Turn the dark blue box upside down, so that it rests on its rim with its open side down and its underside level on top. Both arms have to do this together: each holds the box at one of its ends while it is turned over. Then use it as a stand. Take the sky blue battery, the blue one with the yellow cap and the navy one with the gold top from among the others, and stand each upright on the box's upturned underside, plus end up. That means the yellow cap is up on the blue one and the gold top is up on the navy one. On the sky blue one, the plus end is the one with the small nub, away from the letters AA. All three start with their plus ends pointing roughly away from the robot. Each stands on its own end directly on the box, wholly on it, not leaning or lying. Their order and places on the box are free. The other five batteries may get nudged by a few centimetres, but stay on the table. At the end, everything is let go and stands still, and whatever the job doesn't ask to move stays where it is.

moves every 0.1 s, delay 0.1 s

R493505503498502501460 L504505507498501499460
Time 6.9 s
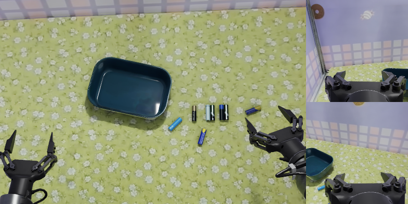C572 R567747325472556578594499535090e629666196 L426748315504527596600504494089e418728157

R486509506497503501460 L507511513496502498460
R467517511494504503460 L515521526494503497460
R455523515491507504472 L520530535491504496472e485524547
R444527517489506504484 L524533542490505495484e483525557
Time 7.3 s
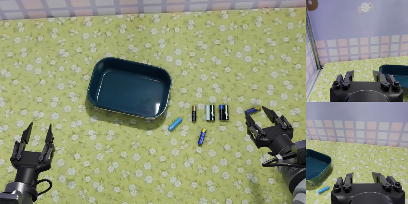C572 R560754330479562576597506522039e630664216 L432756324510536593600498490039e417734168

R439529517489505504493 L523535544489505496494
R440530518489505503500 L524536544488506495500
R440532517489505503500 L525536544487506494500
R440531519488507505500 L522535543486506494500e468500571
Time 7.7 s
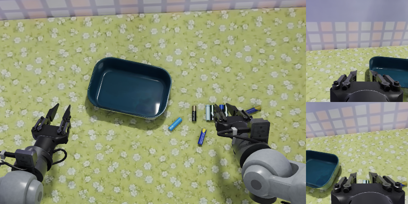C572 R539766337483572567598516507033e620660256 L441770342520551584598489483033e410741193

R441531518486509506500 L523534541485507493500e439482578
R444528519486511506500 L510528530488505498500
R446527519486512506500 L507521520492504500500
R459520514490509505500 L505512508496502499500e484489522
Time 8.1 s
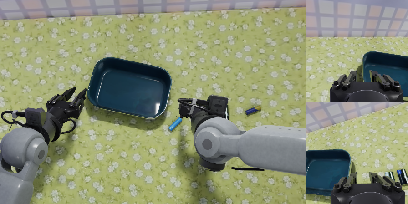C572 R520778344487584553596524485033e604664280 L450780354530561573595478479033e398738216

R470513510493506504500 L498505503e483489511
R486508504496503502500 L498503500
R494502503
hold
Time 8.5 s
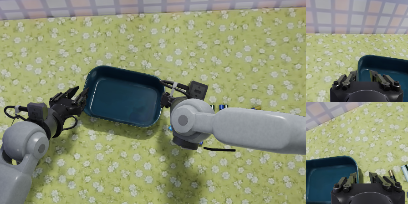C572 R512782347487586549594526479033e596668286 L449782355531562572595478479033e394735220

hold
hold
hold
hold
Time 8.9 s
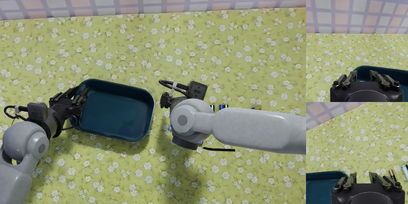C572 R512782347487586548594526479033e595668286 L449782355530562572595478479033e394735220

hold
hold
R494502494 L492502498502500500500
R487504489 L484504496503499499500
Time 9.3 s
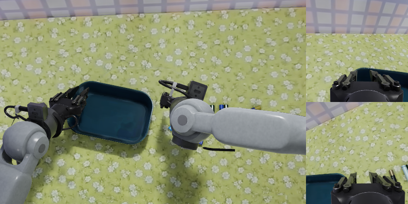C572 R512782346487586549594526478033e594669287 L448781356531561573595478478033e392734219

R476506479 L478513491504499499500
R469507475 L476516491506499499500e477486485
R469513476 L485525492e484489493
R473517481 L499531494
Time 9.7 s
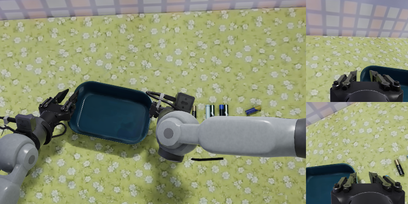C572 R502785339487586549594527478033e589673290 L439787353530555578595479479033e388731214

R483524490 L508526496
R489529497 L505519497
R495526500 L502509499
R496521499 L502503499
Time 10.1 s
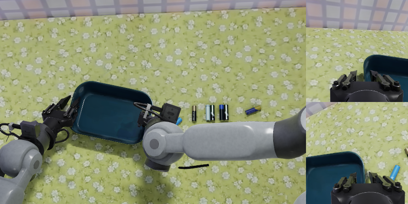C572 R497795337487587548594527478033e583678292 L441795352530556577595479479033e388732215

R498511500
R500504499
hold
hold
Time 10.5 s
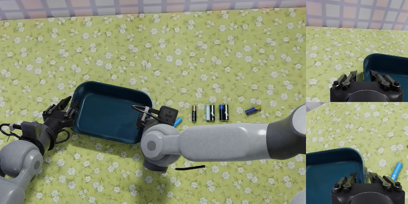C572 R496797337487587548594526478033e581681293 L441795352530556577595478478033e388732215

hold
R500500500500500500474 L501500500500500500467
R500500500500500500474 L500500500500500500467
R500500500500500500484 L500500500500500500479
hold
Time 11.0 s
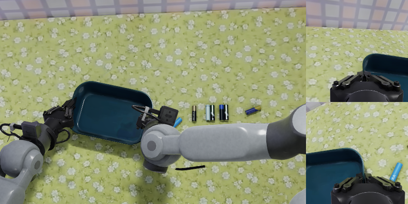C572 R496797337487587548594526478004e581681293 L442795352530556577595478478003e388732214

hold
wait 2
R499491501498498500500 L500490501504499499497
R498482502496496501500 L499480503508499498497
R498465507493493502500 L499463505516499497497
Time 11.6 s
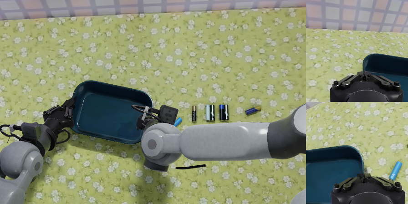C572 R496795336485588544595526481004e583678292 L442791353530551580595478478004e388732212

R498455510489490502500 L499451506522498496497
R501455515489490501500 L498456504523498495497
R502460518489491500500e508486497 L499462504523499495497
R502470515488491498500e500497500 L499473503523498495497
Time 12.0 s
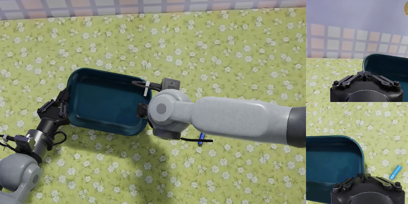C572 R495780336479595523597524493004e586669292 L441772355531519593594481473004e389733207

R500477514488492498500 L497480502523498495497e522514495
R499486510488492497500 L496490501522498496497
R498488511488492496500 L494492502522497496497
R498492509491494497500e482515507 L494498503516497498497
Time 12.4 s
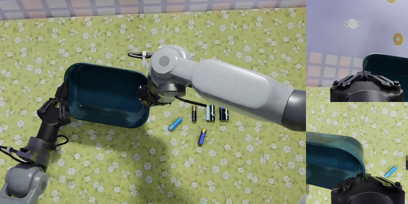C572 R496774338481598501598519502004e583670294 L441763356529482594594484468004e397738206

R497496508495497498500e489529501 L495502503510498499497
R497501501497499500500 L497503502504499500497e517507503
R497502499 L498502502e512505498
R498501498
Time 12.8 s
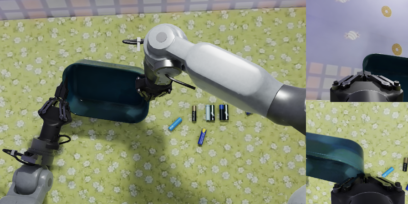C572 R495772341483599496599517503004e579675295 L440763356527474593594486469004e404741209

R498500499
R499500499
hold
R500500502504500499496 L500500501499501501509
R500500504509500499500 L501500501
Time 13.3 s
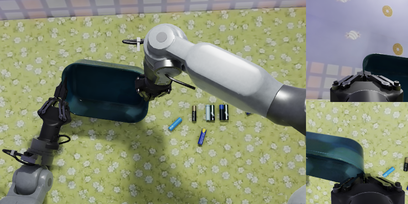C572 R495773341484599498599517504004e580675294 L440764357527475593594486469004e404741208

R500500508520498498500 L501501503497502505500
R501500512527498497500 L503503505495503507500
R499501509529498497500e515511490 L501504505495502508500e499500497
R501504508529498496498e509515492 L502507505494501508500e502501497
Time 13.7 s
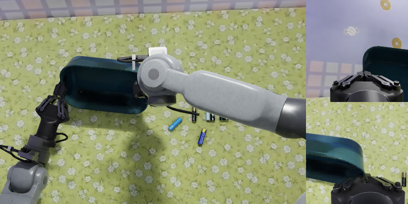C572 R495772348488593534599509510004e584677292 L439765359531483593594493468004e402740208

R500509505528497497498 L501511504494500508500
R499512505528497497498 L501513503495500508500
R501517505528498497498 L501518503495499508500
R500520504528498496498 L500522503494498509500
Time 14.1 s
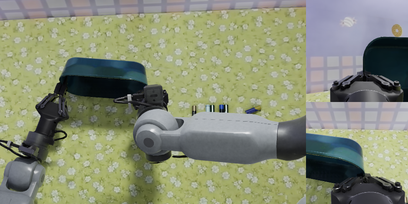C572 R495774353490570571599500514004e583686290 L439770361531493595595502469004e402740208

R500525503528498496498 L500526503494498508500
R499528504529497496498 L500528503494497508500
R500529504529497496498 L500531502493495507500
R500529503528498496498 L499530502493495507500
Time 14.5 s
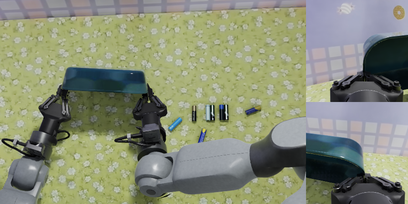C572 R495781357490533594598490514004e574701287 L439781362526505597596510474004e403740210

R499525501521499497498e477550476 L499524501495496505500
R499521500514499498498e488542473 L499518501497497503500
R503513500506500499498 L502510500
R502506500 L502504500
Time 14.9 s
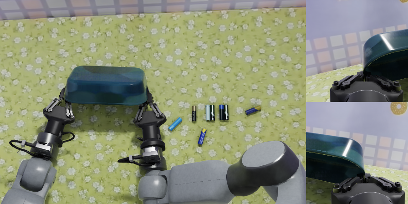C572 R495789357489512599598484513004e566715281 L438789362521511597596514478004e406741211

hold
hold
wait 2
R501502497499502501522 L500502497499499499521
R501506494498503502522 L500505493498498498521
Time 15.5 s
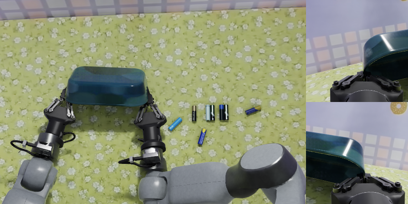C572 R495789358490512599598484512007e566717279 L439788362521511597597514478009e406742210

R500511487496505505518e503518482 L498512487495496497515
R500515483495507506505e504524476 L495516483494494496500
R503519480494508507500 L494515482494493496500
R502518481494508507500 L495516482493493496500
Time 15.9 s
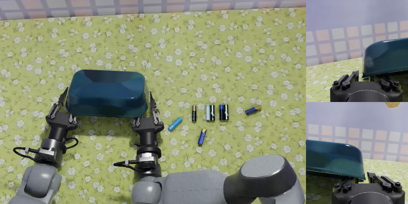C572 R495794352497517599600491504025e566723273 L438793356515517597598507484024e408742206

R500516482494507507500e499519478 L495515483494494496500
R499515482494507506500e500521474 L495514483494494496500
R502516478494506505500 L494514480493495497500
R500513477494504504500 L496512479493496498500
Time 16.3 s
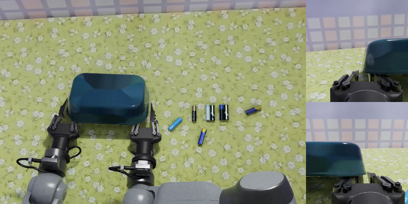C572 R495800345505525597600499495025e565730266 L437799349509525596600500491024e409742199

R498509475494502503500e508512478 L495508476494498500500
R498506473494501501500e512514474 L494506474494499500500
R502506466494501501500 L492504469495499500500
R502502463495500501500 L493501465496499501500
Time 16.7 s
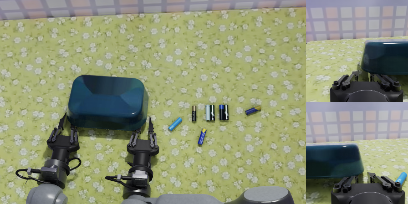C572 R494802335506532594600500494025e567734258 L436801339507533594600499493024e407740191

R500497463494501502500e513509475 L491499465496500501500
R500495464492502503500e513511470 L490495467497501500500
R504488473484509508500 L481484477499502500500
R507480483477513511500 L475477485500504500500
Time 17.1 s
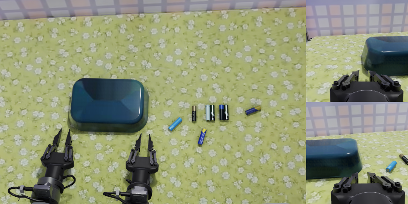C572 R495802320509547588599502488025e572736251 L433799326509536593600499491024e401734181

R511478502476515514500e511499494 L470471492502505501500
R519486515476516514500e510498496 L471472493502505501500e477480487
R526495518474518514500 L480482495e488487490
R526494520475517513500 L487491497
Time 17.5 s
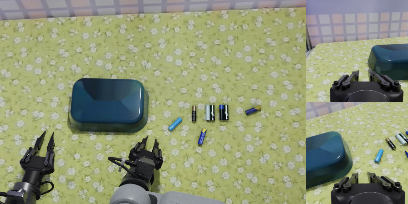C572 R501798321513579560593511464025e576733252 L422788324515534593599500485024e392728176

R526492523476517513500 L496499497
R528493523475518511500 L497501499
R536488532475517509500e519454549 L497501499
R535489534476518510500 L497501499
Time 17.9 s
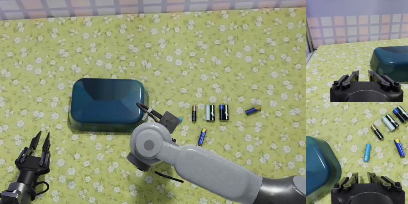C572 R509798325505598521580508440025e581723265 L422788324515534593599499484024e391726175

R527493526481515508500 L497502499
R521496519486512506500e504478519 L497502499
R512497510493506503500e506481514 L498502499
R509497508 L498501499
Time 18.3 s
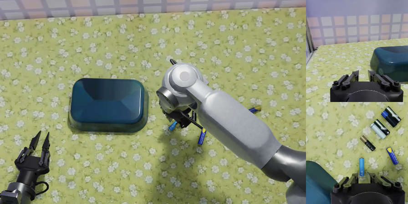C572 R516796332497600499569502427025e583715273 L422788324515534593599500485024e391726175

R503499502
Re502495503
Re502495503
R502499501
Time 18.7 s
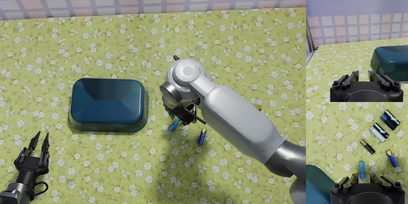C572 R517796333497600499569501427025e584713274 L421788323514534593599500485024e391726175

hold
hold
hold
R500508500500499500506
R500517501500499500506
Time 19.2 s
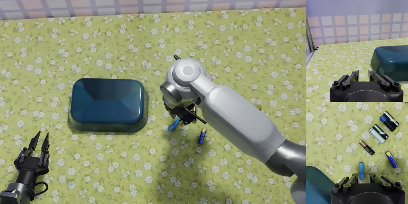C572 R517797333497600500569502428026e584712275 L421788323514534593599500485024e391726175

R500522500e498496505
R499524497499498500500e498494506
R502513500
R502504501
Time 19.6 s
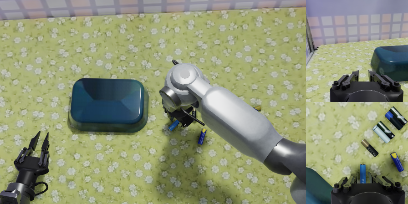C572 R517805333497600499570501429030e584711275 L421788323514534593599500485024e391726175

hold
hold
hold
R499500499500500500470
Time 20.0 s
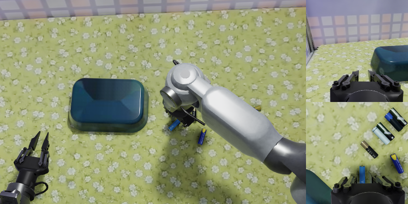C572 R517804333497600499570501429030e584711276 L421788323514534593599500485024e391726175

R499500499500500500470
R499500500500500500482
R500500500500500500488
R500500500500500500488
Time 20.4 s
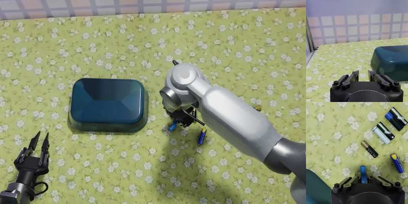C572 R517805333497600499570501429013e584711276 L421788323514534593599500485024e391726175

R500500500500500500488
R500494500
R500487500
R497477502504498500490
R493469504509495500490
R484466504517489499490e518478504
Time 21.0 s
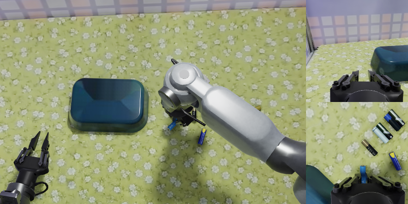C572 R515797334497600504572505431013e586708276 L421788323514534593599500485024e391726175

R478468504523485498490e518475505
R477469502525482497490
R476469501525482498490
R472474499525482498490
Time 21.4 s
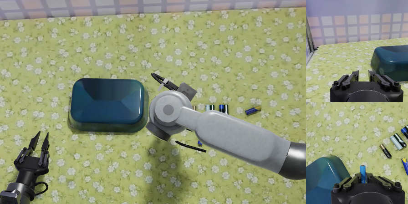C572 R506784337496592539586523455013e591702277 L421788323514534593599500485024e391726175

R471478499525482498490e503491504
R467490498524482498490e496496505
R466498501525482497490
R462505498524482497490
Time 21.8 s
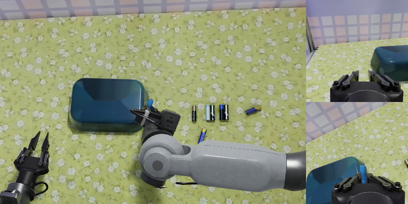C572 R493776340485571569594531489013e590702278 L421788323514534593599500485024e391726175

R461509495524482498490
R462510497524483498490
R464511497523483497490
R463509498523483497490
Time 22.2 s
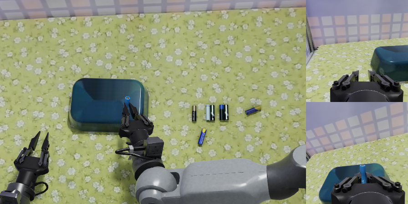C572 R477777341466542584593526524013e584708278 L421788323514534593599500485024e391726175

R464509499524484497490
R463509500525484497490e479527489
R463510500525484497490e478529486
R474510501518489498490
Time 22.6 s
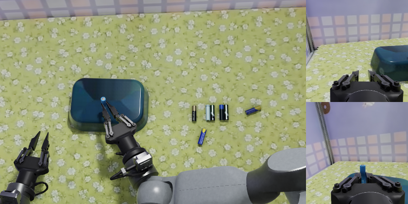C572 R461777342446511584584508553013e576715277 L421788323514534593599500485024e391726175

R481508501512492498490
R489503500506495499490e494510493
R497504499e501508492
R502502500
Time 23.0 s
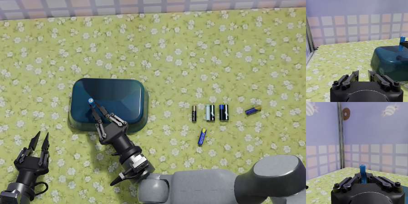C572 R456779342440503580580501560013e572720274 L421788323514534593599500485024e391726175

R502502500
hold
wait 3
R501504500
R500508500
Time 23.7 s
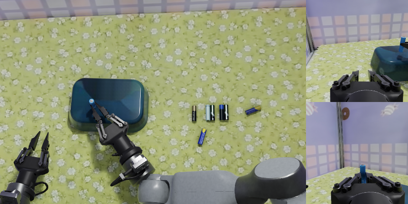C572 R456780342440503580580501560013e572721273 L421788323514534593599500485024e391726175

R499510500
R498510499e500514485
R499506499e502512485
R503504499
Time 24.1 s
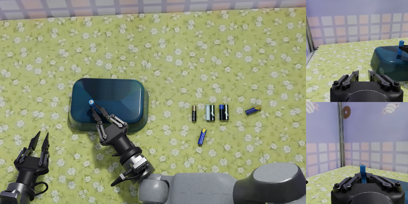C572 R456783342440503580580501560013e571723271 L421788323514534593599500485024e391726175

hold
hold
hold
R499500500500500500518
R499500500500500500518
